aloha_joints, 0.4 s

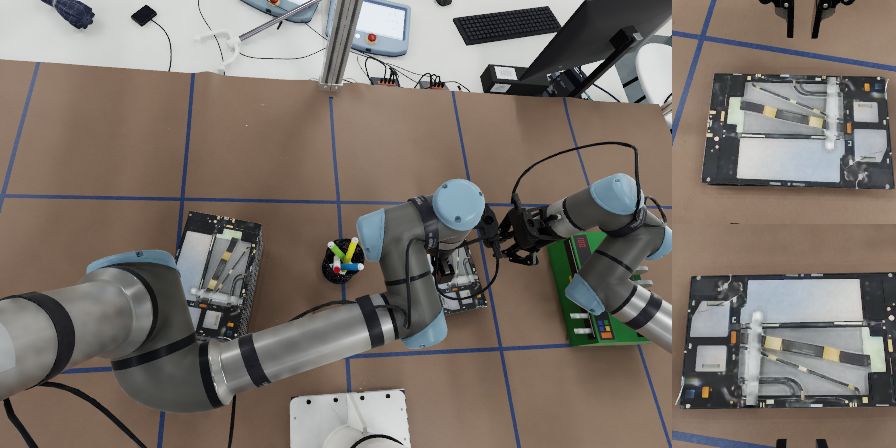R joints 48 -86 106 -62 130 -38, 424 -370 115, -3 25 -97, 99 14 1, 24. L joints -24 -155 -77 -97 -108 4, 396 -174 166, 3 -25 -97, -99 -14 1, 88. Camera 149 195 980, 36 -18 -92, -7 -98 17
[-0.423, -2.708, -1.348, -1.694, -1.880, 0.068, 1.00, 0.834, -1.502, 1.843, -1.080, 2.277, -0.656, 0.28]

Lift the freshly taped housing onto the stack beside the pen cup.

[-0.412, -2.699, -1.291, -1.762, -1.870, 0.062, 1.00, 0.820, -1.495, 1.806, -1.043, 2.270, -0.643, 0.00]
